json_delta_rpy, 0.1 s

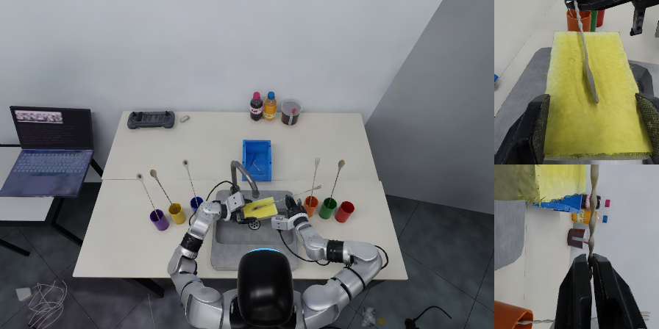R 373 -104 157, 92 28 -26, 23 13 96, 4. L 332 18 140, 21 -89 -40, -97 -23 1, 58. Camera -86 32 1086, 54 1 -84, 0 -100 -1

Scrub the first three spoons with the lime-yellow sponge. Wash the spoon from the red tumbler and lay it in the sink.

{"right": {"position": {"x": 0.1, "y": -0.3, "z": 0.1}, "grip": 0.00}, "left": {"position": {"x": -4.4, "y": 13.5, "z": 1.0}, "grip": 0.42}}
